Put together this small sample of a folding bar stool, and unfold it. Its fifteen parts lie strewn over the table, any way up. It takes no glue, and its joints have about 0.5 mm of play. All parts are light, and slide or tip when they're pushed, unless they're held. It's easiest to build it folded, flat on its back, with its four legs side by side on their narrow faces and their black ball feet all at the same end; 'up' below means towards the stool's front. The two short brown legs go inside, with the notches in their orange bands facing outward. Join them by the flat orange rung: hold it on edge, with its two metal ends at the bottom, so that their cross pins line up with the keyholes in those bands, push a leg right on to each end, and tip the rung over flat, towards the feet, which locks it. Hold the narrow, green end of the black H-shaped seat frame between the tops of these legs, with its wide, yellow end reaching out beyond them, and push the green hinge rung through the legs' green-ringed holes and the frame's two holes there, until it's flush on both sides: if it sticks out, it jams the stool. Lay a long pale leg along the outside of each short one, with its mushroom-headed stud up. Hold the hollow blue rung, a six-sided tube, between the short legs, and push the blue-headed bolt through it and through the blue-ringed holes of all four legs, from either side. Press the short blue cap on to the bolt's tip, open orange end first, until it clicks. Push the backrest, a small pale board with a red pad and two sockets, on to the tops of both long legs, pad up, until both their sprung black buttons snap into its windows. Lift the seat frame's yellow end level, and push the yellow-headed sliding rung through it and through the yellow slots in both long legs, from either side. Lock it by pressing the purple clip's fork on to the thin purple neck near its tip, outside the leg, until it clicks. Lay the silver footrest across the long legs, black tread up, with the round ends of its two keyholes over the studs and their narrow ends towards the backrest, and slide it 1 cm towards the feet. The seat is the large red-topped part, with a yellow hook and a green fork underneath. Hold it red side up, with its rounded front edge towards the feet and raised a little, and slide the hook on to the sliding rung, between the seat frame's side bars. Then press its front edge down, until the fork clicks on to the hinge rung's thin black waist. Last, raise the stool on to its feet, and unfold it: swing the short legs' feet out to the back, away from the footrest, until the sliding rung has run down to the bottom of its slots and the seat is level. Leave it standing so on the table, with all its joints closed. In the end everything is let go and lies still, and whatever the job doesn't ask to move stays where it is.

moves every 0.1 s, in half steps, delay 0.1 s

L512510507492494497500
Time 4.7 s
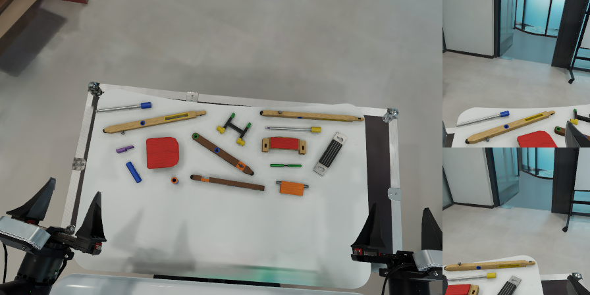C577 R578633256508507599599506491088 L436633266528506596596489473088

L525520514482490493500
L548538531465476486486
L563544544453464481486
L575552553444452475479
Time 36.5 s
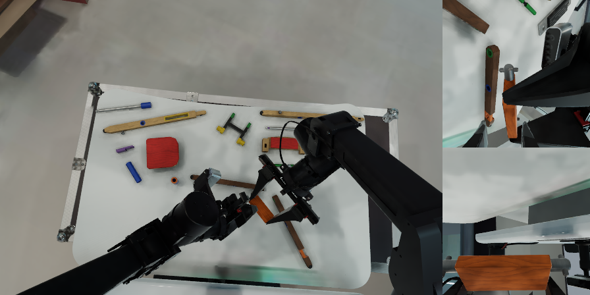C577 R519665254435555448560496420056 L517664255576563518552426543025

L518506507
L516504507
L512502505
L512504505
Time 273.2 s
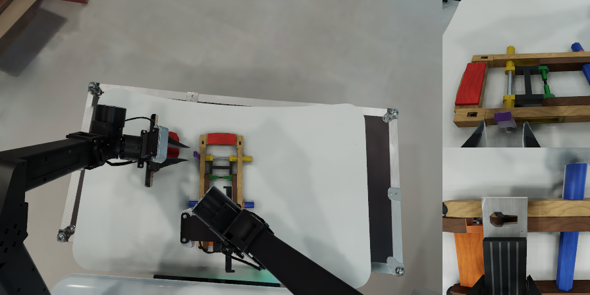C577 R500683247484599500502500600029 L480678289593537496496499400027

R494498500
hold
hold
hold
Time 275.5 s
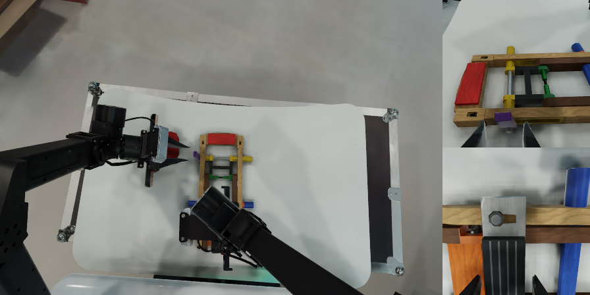C577 R499686247483598501502500600036 L480678289593537496496499400027

R502502494
R500502492
R499500488
R499498486
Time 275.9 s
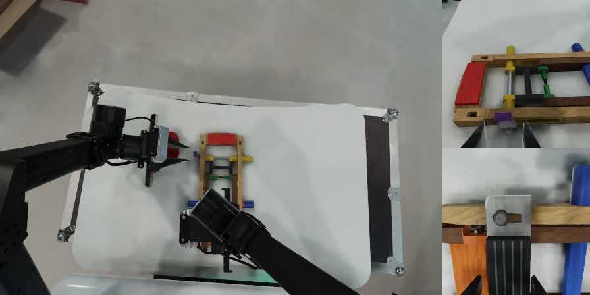C577 R499686246483599501502500600035 L480678289593537496496499400027

R499498486
R499500486
R499498490
R500498492
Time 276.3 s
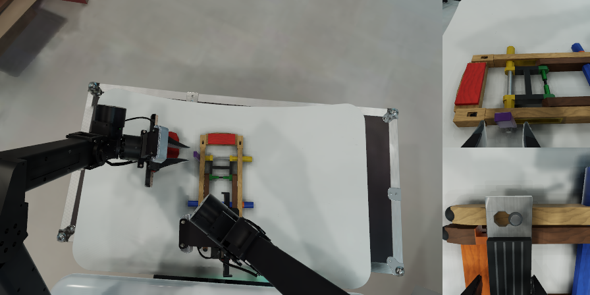C577 R499687244483599501502499600035 L480678289593537496496499400027

R500498496
R500498496
R500498496
R500498496
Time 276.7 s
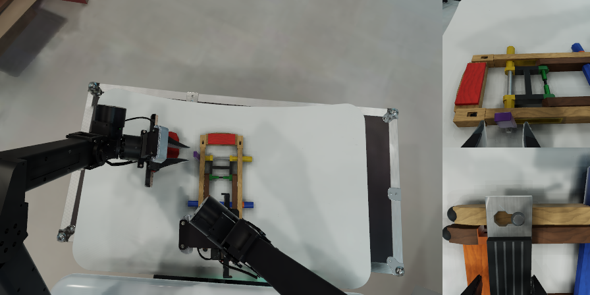C577 R499686244483599501502499600035 L480678289593537496496499400027

hold
hold
hold
hold
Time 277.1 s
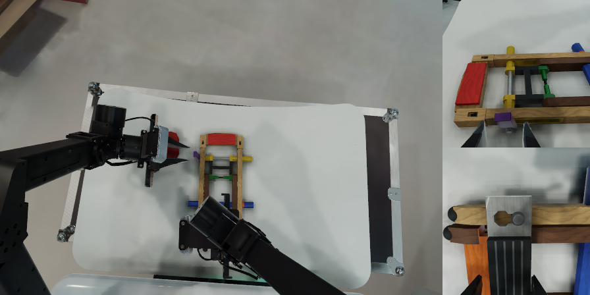C577 R499686243483599502502499600035 L480678289593537496496499400027

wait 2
R502496500 L494500502501500514509
R502494502 L490500505502498528509
R504478502 L477504513504498558528
R506464504 L465510516503498582523
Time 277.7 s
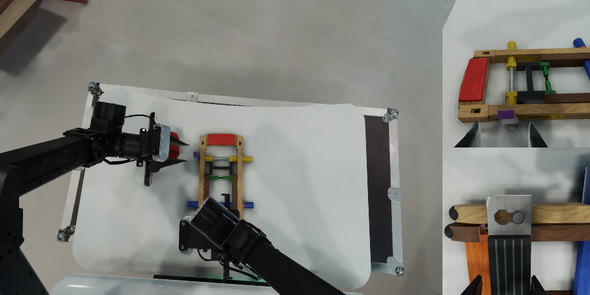C577 R499685243483599501502499600035 L479677290588547497497499400040

R506462506 L453510515502496598535
R506470506 L447512511501496606523
R506484506 L442514510498494604522
R502494506 L440510510498492602510
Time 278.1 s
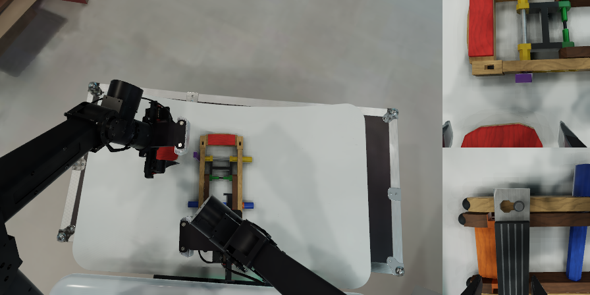C577 R500679243483599500503500600035 L473677294549587499496501400080

R500498508 L448512505497492580506
R498498508 L456510501498494560500
R500498508 L468506500498496532500
R498498508 L480504499499498516500
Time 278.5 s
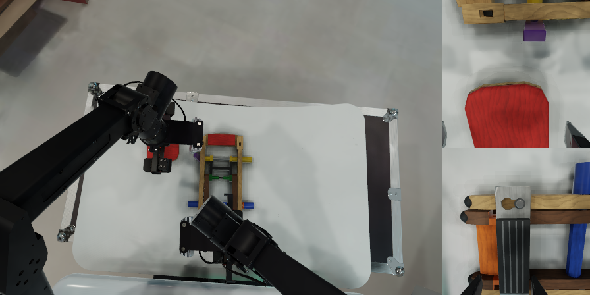C577 R500679243483599500503500600035 L467678295508600500498500400087

R500500506 L488504501500498508500
R498500504 L490504501500498506500
L490504503500498506500
L492504500500498506500
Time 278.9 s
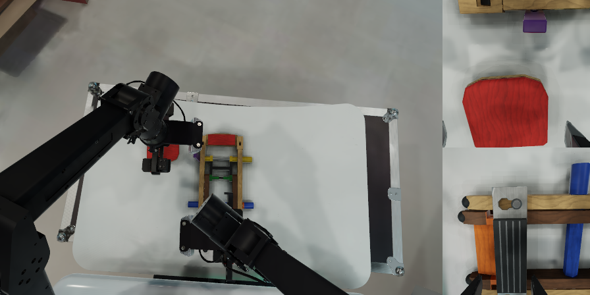C577 R500679243483599501503500600035 L466678295505600499498500400087

L494502500
hold
hold
hold
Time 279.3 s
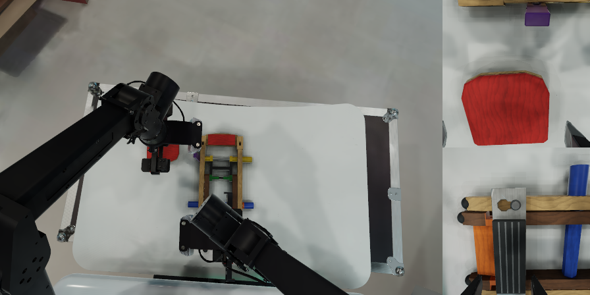C577 R500679244483599501503500600035 L465678295503600500499500400087

hold
L500508500
L500516500
L500526502500498500500
L500526502
L500524500
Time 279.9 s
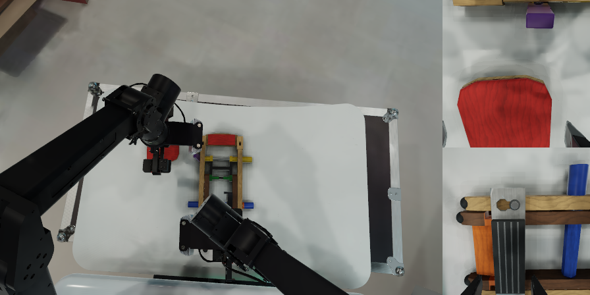C577 R500679244483599501503499600035 L465681295502600499499499400087

L498518500500496500500
L498516502
L498516502
L498518502
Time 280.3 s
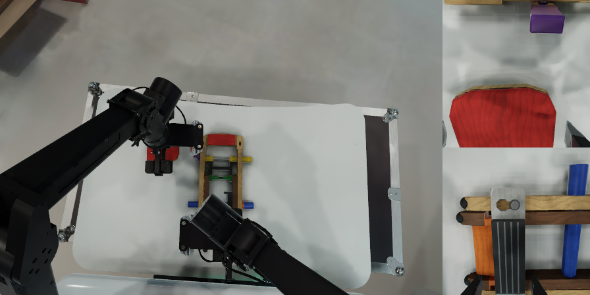C577 R500679244483599501503499600035 L465684295502600499501499400087

L498516500
L498510500
L498504502
hold
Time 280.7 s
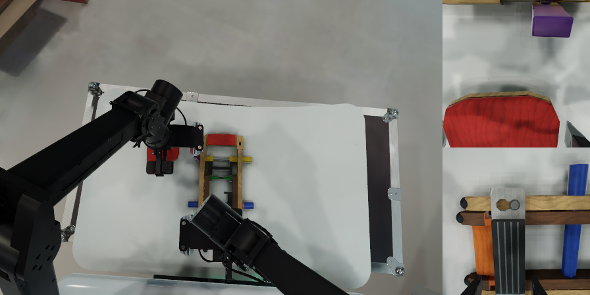C577 R500679244483599501503499600035 L465687295502600499501499400087

hold
L498502500502498500460
L498502502502498500460
L498500500500498500460
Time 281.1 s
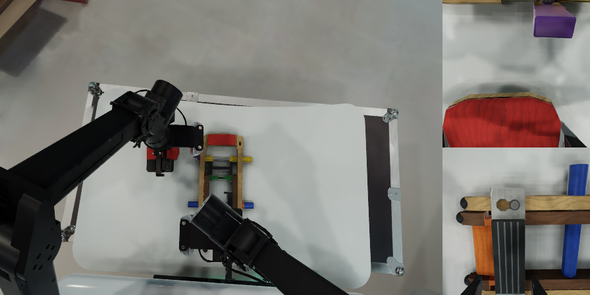C577 R500679244483599501503499600035 L465687295502600499501499400078

L498500500500498500460
L498500500500500500460
hold
R532496498 L498490500
R562492496 L500480500
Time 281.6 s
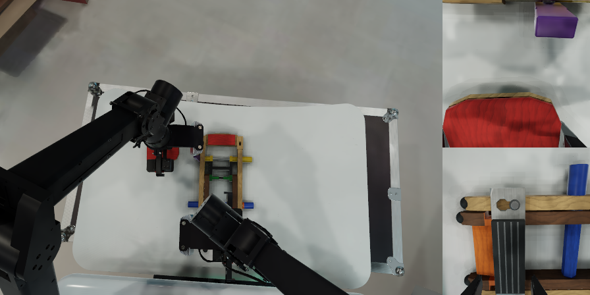C577 R501679243483599501502499600035 L465687295502600499502499400078

R580486493 L500468498
R578486493 L506456500500504498490
R546492491 L520446493500522496490
R518496493 L535444484496540494490
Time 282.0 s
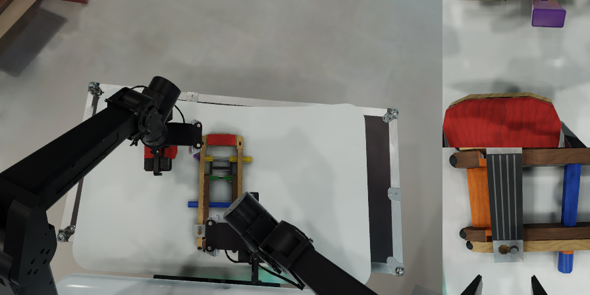C577 R514677244484599502504498600035 L465682295502600499501499400078

R500498494 L558440468489570491490
R502498494 L574438459485592487490
R502498494 L579452453483604485490
R502498494 L579470449481608485490
